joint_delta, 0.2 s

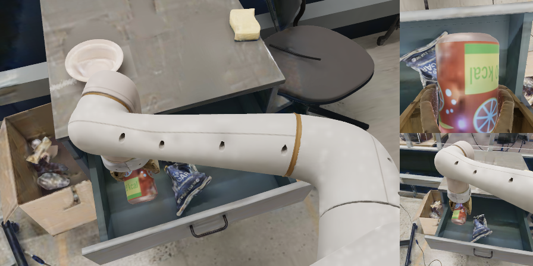R joints 7 12 44 79 -16 91 -115, 502 6 12, 6 -6 -100, 25 97 -4, 68. Camera 171 29 682, 45 -24 -86, -47 -88 0

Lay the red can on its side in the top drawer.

R510597488470550499466494
